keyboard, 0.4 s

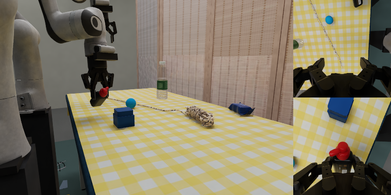R -189 134 773, 6 99 -13, -71 -4 -70, 44. L -221 -96 1026, 4 100 3, -93 5 -37, 85. Camera 227, 0 19 98, 100 1 0

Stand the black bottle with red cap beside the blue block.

R> d28 f3 s9 k15 q4 l16 x40
